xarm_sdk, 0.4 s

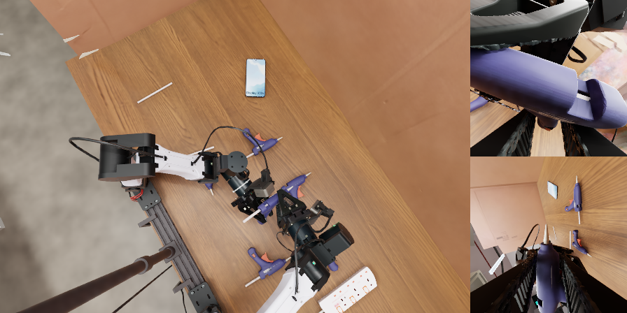R 356 -44 214, 9 93 -35, -22 -32 -92, 31. L 298 -67 179, 12 -99 -11, -81 -16 56, 29. Camera 218 -18 999, 11 17 -98, 85 -52 1
right.set_servo_cartesian([356.4, -44.0, 214.3, -110.6, 10.2, -9.2])
right.set_gripper_position(293)
left.set_servo_cartesian([298.1, -66.9, 179.3, 101.5, -55.3, -2.6])
left.set_gripper_position(271)

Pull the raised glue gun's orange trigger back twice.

right.set_servo_cartesian([355.5, -43.9, 215.4, -110.4, 10.7, -9.2])
right.set_gripper_position(0)
left.set_servo_cartesian([298.1, -66.9, 180.2, 101.5, -55.9, -2.5])
left.set_gripper_position(640)
